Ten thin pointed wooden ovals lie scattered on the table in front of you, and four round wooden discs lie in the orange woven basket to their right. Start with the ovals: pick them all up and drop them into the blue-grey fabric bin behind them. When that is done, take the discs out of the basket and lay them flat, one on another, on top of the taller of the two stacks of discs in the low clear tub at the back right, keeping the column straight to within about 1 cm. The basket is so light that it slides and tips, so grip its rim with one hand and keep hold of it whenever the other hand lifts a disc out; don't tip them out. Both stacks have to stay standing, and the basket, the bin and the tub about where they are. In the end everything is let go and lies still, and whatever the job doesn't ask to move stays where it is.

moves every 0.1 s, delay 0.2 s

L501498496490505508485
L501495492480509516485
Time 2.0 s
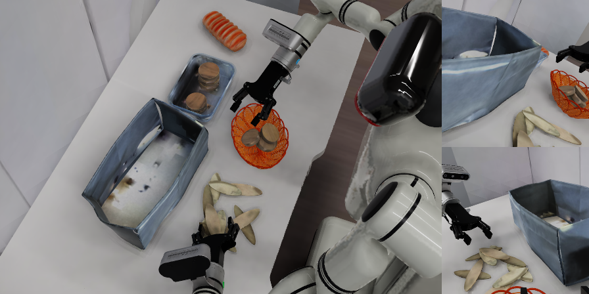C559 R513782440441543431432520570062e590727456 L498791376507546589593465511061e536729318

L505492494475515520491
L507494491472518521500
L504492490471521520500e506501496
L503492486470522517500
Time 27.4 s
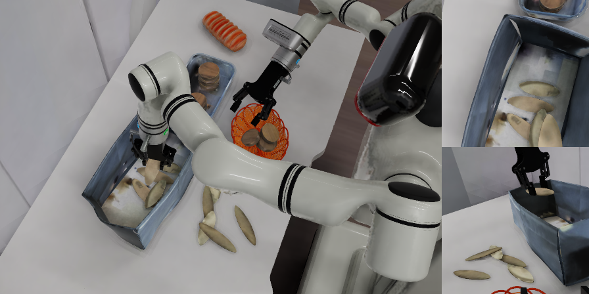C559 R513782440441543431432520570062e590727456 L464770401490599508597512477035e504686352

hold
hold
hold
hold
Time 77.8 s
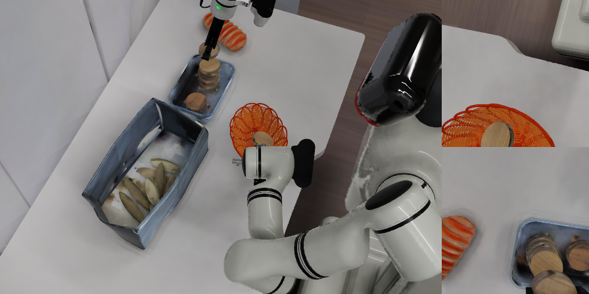C559 R492773484477597506477500403050e564685479 L524799416505588547491547412006e518719325

R500500497
R500500498
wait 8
R499511500
R499522500
R499526500
R500526500
R501518500
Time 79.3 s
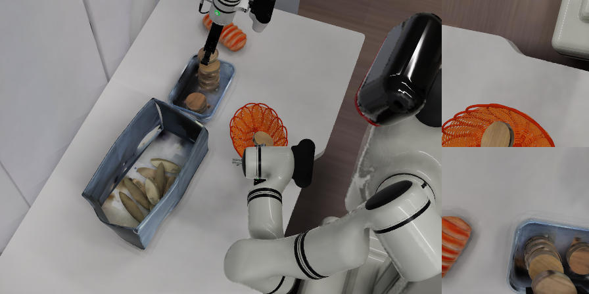C559 R492778483477597506477500403050e564688477 L524799416505588547491547412006e518719325

R501512499
R501506501500500500514
R501503501
R501502501500500500508
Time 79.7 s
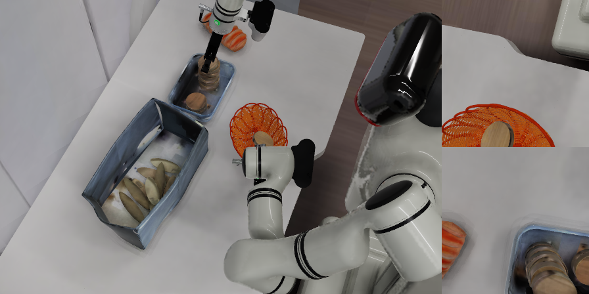C559 R492784483477597505477500403051e563691475 L524799416505588547491547412006e518719325

hold
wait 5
R500488500
R500477500
R507473495500499502500
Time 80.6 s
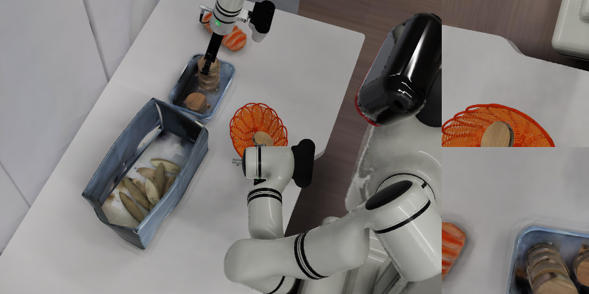C559 R492784483477597505477500403060e563691476 L524799416505588547491547412006e518719325

R514474486499496503500
R531492474499491507500
R541507464498487511500
R551517458498485511500
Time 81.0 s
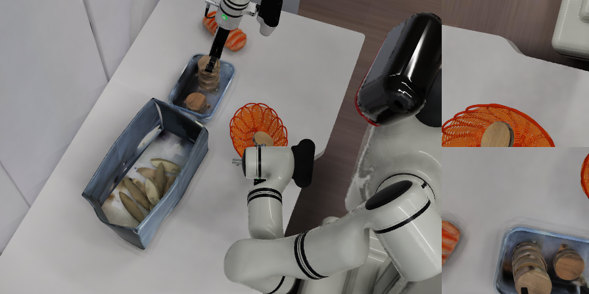C559 R495775476472596502483497402060e571688482 L524799416505588547491547412006e518719325

R549516459499487513500
R547515456499486514500e569529497
R547515456500486514500e572531486
R539513462499490511500
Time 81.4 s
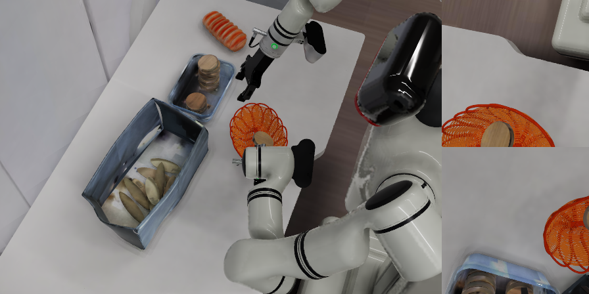C559 R514779456455589491506494400060e597695489 L524799416505588547491547412006e518719325

R529509471499493508500
R513504487500497505500
R505502496
hold
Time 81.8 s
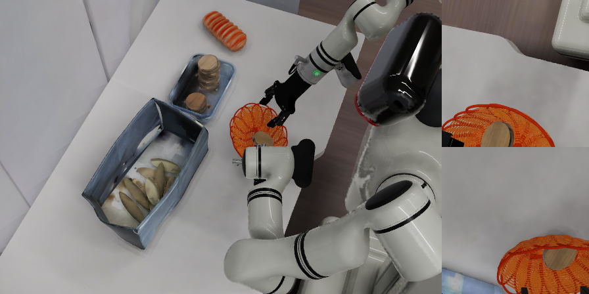C559 R528784443444581484521495402060e618703484 L524799416505588547491547412006e518719325

hold
hold
R500508496504502500500
R501517492507504499500
R501524485506505499500
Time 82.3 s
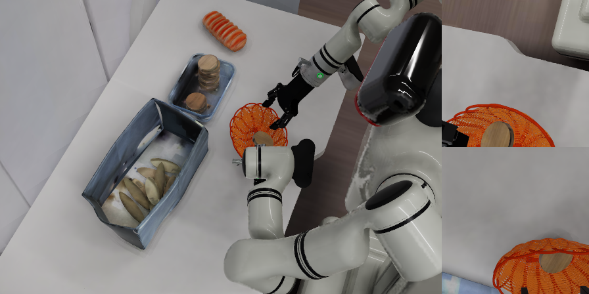C559 R528785442443581485521497402060e620706481 L524799416505588547491547412006e518719325

R497527484506505499500
R494526488503504499500e501530462
R491521490e501520471
R494515494
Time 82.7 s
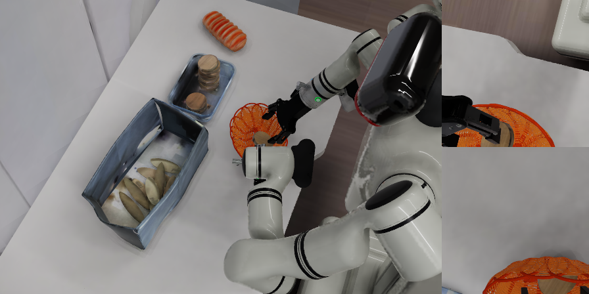C559 R528794438444583496516506401060e620719469 L524799416505588547491547412006e518719325

R496509496
R498504500500500500494
R499502501500500500494e505504490
R499501500500500500488e506505487
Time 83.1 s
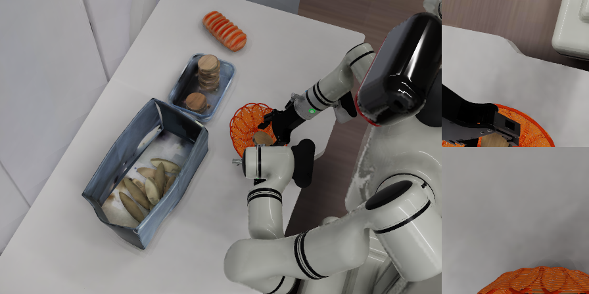C559 R526800436444583497514506401060e620724462 L524799416505588547491547412006e518719325

R502502498499501500488
R501501499500500500488
R501501501500500500488
R501501500500500499494
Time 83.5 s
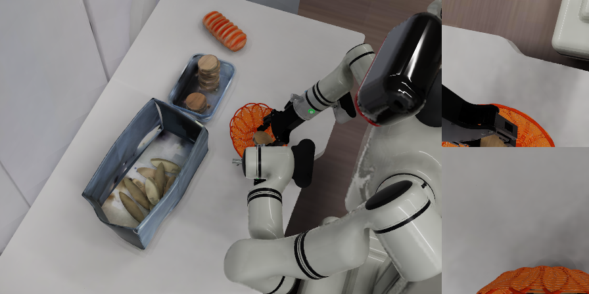C559 R526800436443582497514506401049e622725459 L524799416505588547491547412006e518719325

R501501500500500499494
R501501501500500500494
R501501501500500500504
R501501501
